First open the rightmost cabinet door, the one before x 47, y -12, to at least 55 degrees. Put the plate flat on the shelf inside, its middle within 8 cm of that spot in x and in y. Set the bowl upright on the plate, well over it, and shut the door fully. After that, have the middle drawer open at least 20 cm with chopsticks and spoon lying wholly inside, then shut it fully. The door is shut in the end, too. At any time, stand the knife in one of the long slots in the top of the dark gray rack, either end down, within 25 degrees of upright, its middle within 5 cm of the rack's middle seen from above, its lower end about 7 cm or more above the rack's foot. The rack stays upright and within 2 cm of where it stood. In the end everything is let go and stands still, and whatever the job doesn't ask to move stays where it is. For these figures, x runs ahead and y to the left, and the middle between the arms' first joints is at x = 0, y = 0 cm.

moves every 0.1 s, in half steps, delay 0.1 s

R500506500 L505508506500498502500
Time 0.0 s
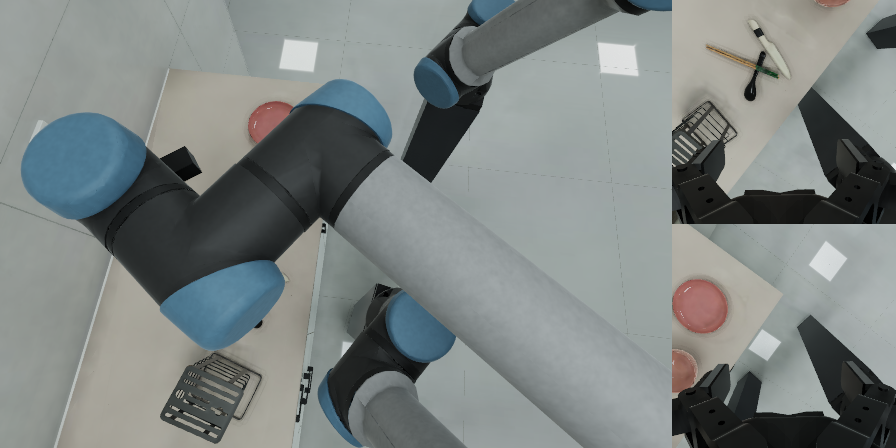C574 R507626434501600500587499549085 L457630275504600497587498550085

R502514498498498500500 L507516511500498504500
R504534496496494500500 L519540524499494512500
R505548493494492501500 L528556533498490516500
R507570491494490499500 L541584548497484525460
R509582491492488499500 L548598557497482526460
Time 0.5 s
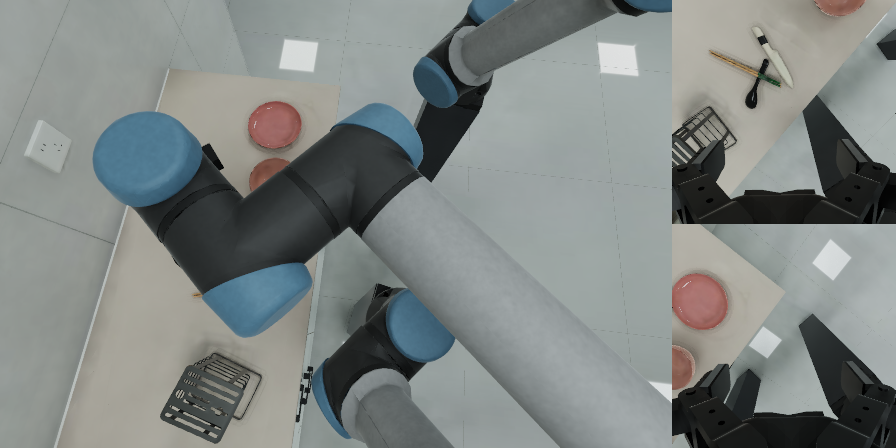C574 R507632433500600498585501552085 L460637280495600497584505554084

R511594489490486499500 L555610564497480532460
R511596489488484499500 L555612566497480532460
R511598489490484499500 L555614566497480532471
R511600489490484499500 L555614566497480532482
R513600489490486499460 L555616562501480532500
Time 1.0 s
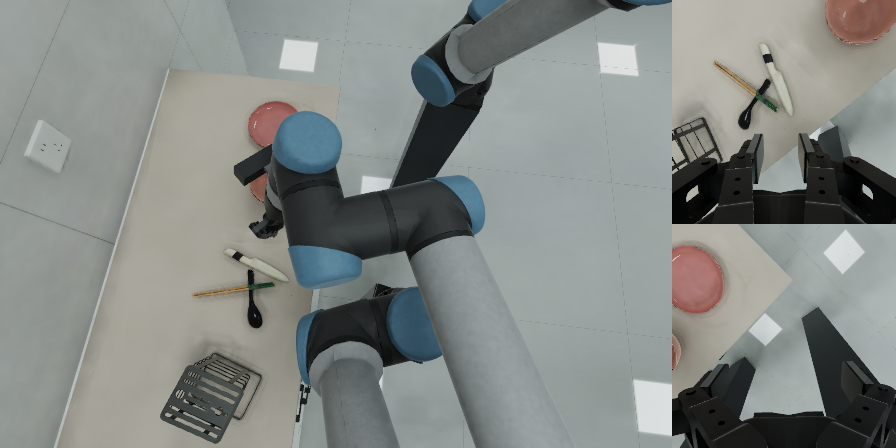C574 R509653431501600491579505562085 L473661296472596493570526566026

R513598487488486499460 L553618561504482534500
R513598487490486499460 L550622555508484533500
R511598487490484499460 L548624553510486535500
R513600487490484499460 L546626549514486535500
R513598487488484499460 L546626549514488535500
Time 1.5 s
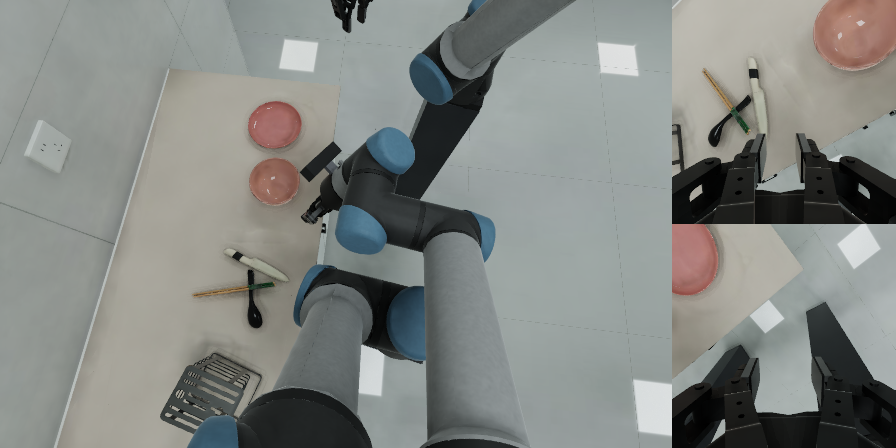C574 R511675428502599484571510570034 L485688310449585493552537577024

R513598487488486499474 L545624547514488535500
R513596487488486499489 L545624547514488535500
R513598487490486499500 L539624546518490534500
R513598487490486499500 L537626546520492534500
R513598487490486499500 L529628543523498530500
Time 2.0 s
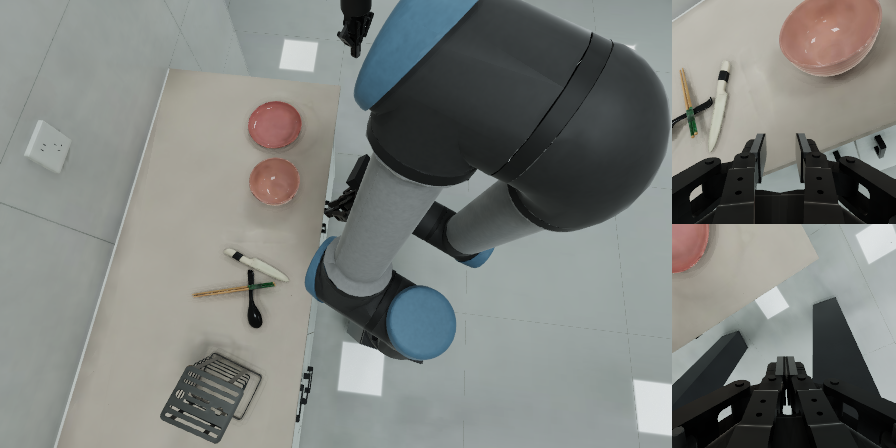C574 R513697426505597477562516577001 L495717322428569498534538586024

R515596486488484499499 L527630541527502527500
R514594484488484499499 L516632538531510525500
R512592485490486499499 L512634537535514522500
R511578487492488499499 L506636536534518520500
R511566489492490499499 L504636536536518520500
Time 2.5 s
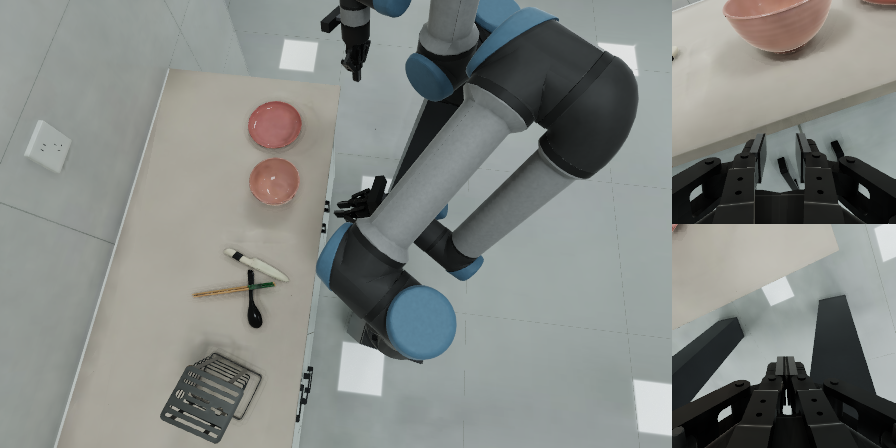C574 R515718424508595470552522583001 L501748332416552516532523592024

R509544491494494499499 L504632534534518520500
R507530493496496498499 L504628534534518520500
R506512495 L505608528528514517500
R504506496 L503592524526512515500
R504500496 L501558514517508510500
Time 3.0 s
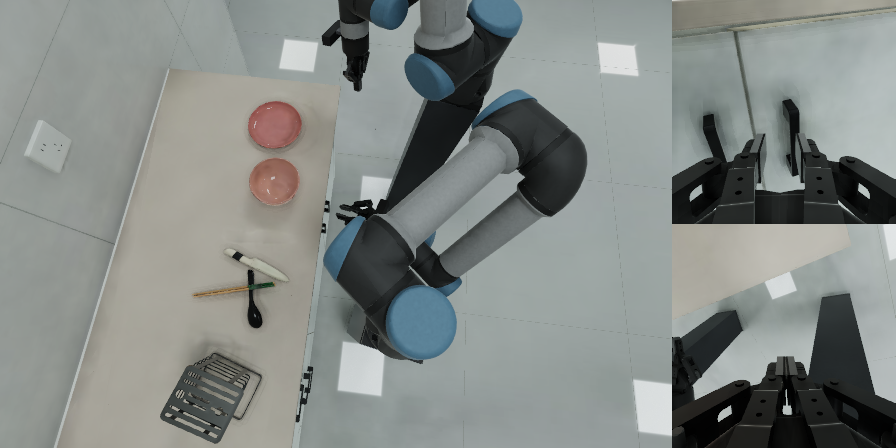C574 R516726423510594468549524584001 L502775340414534537541505591024

R504500496 L499538508511506507500
R504500496 L498514502
R502502496 L498506500
hold
hold
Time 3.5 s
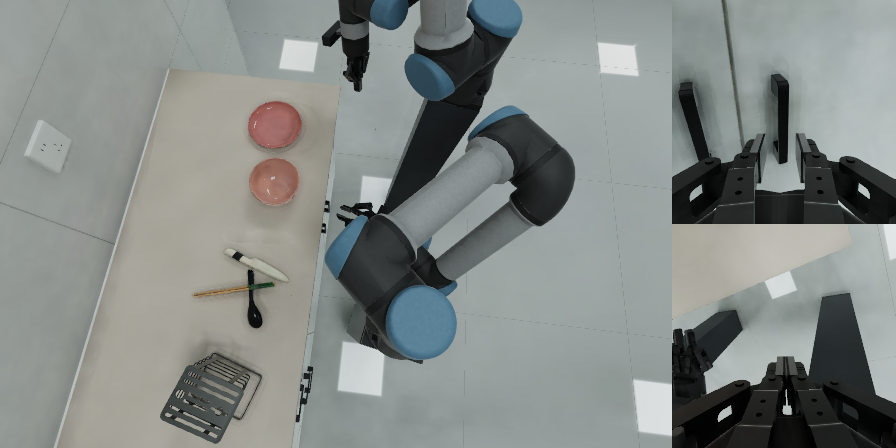C574 R516726423510594468549524584001 L503784342414526543545500589024

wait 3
L494500501
L490502503
L481506510
L475508515
L466510522
L464512524
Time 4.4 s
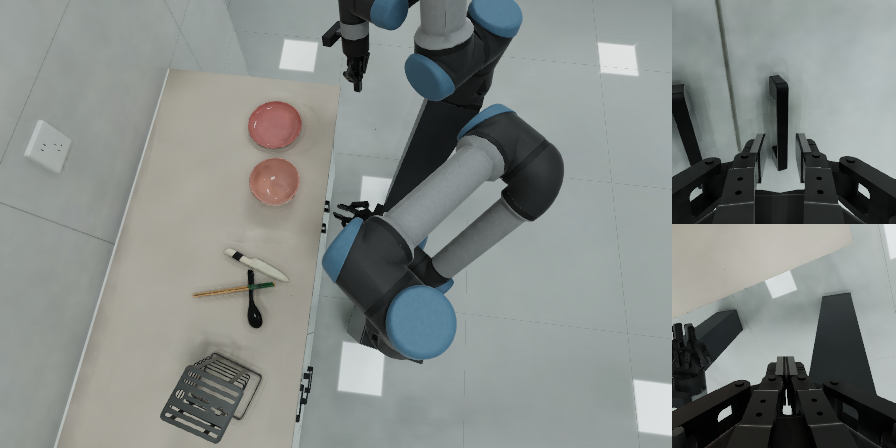C574 R516726423510594467549524584001 L499784344414526543545500589024

L466512522
L470510519
L477508515
L481506512
L489504507
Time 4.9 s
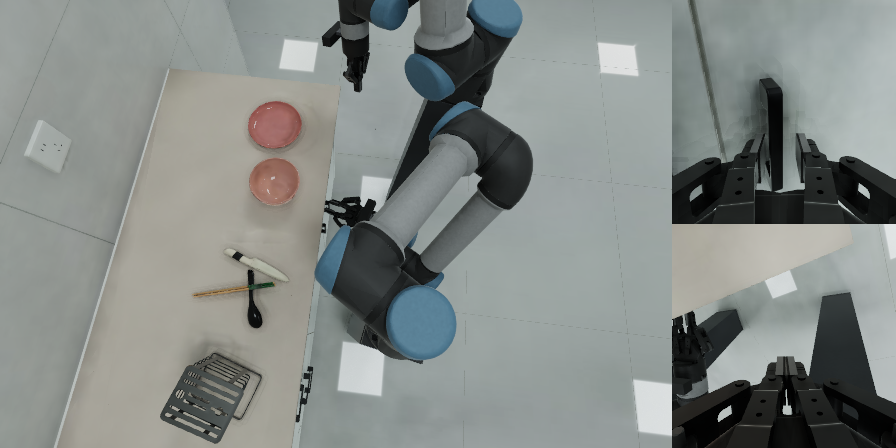C574 R516726423510594467549524584001 L493787349414526543545500589024

L490502505
L496502500
hold
hold
hold
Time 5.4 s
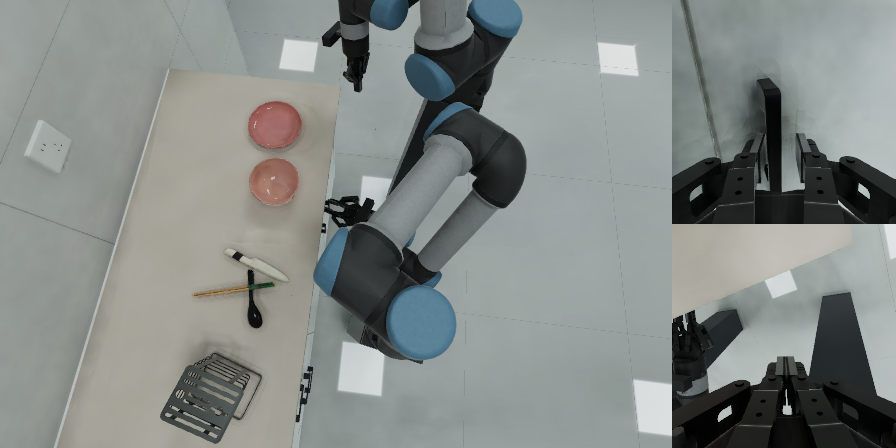C574 R516726423510594467549524584001 L492787350414526544545500589024

hold
L504500500
L508500499
L520500500
L528500499
L540498502
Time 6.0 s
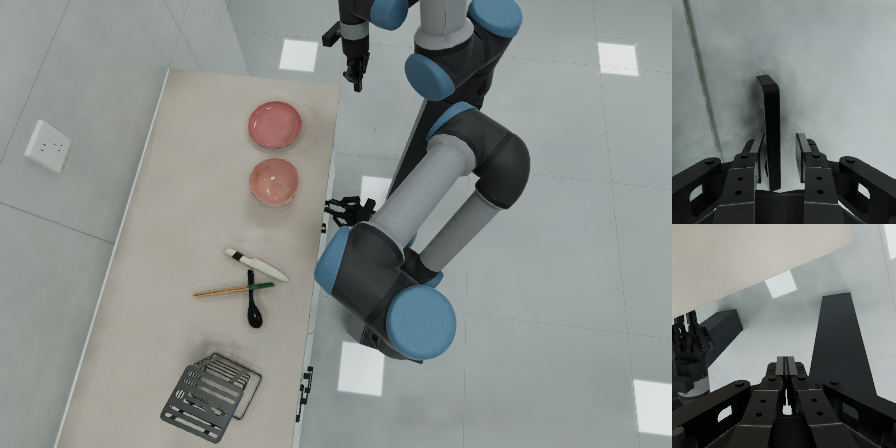C574 R516726423510594467549524584001 L493787349414526543545500589024

L549498503498498498500
L561498506
L569498507500496496500
L580498512500494496500
L584498517499492494500
